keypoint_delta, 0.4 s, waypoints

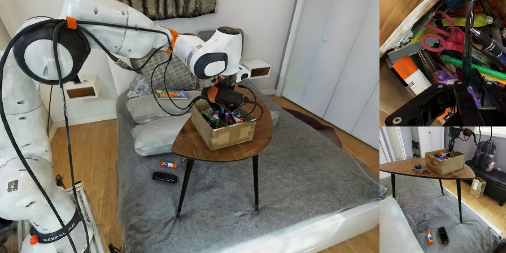R 133 454 711, 6 98 18, -94 -1 35, 10. Camera 552, -1 58 81, 100 1 0

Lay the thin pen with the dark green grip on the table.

R559464553458506474484502480
